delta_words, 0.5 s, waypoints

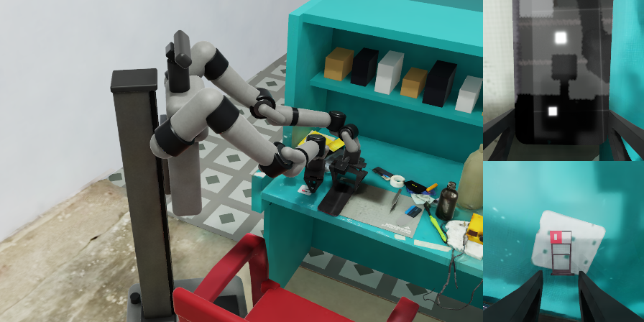R 257 1230 1630, 0 100 -1, 22 1 98, 30. L 368 1217 1630, -14 96 -22, -85 0 53, 78. Base. Camera 1248, 0 56 83, 100 0 0

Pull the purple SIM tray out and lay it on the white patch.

R left 1 up 1 away 2 open 2 L right 1 down 1 away 2 tipnear 1 close 40 B499500500
